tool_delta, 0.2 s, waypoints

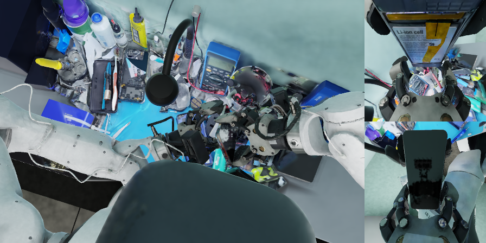R 89 685 90, -74 67 4, 38 46 -80, 83. L 104 754 138, 91 -9 40, 39 45 -80, 79. Camera 1004, 0 98 18, 100 0 0

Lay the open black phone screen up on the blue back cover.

R501502500494508492468 L502498503510507501480
